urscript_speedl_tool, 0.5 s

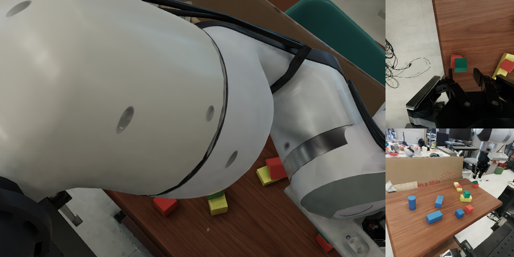R 225 715 227, -1 100 0, -62 0 79, 49. Camera 792, 0 88 48, 100 0 0

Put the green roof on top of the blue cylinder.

speedl(in_tool([0.011, 0.003, 0.038, 0.00, 0.00, 0.00]), a=5)
rq_move(113)
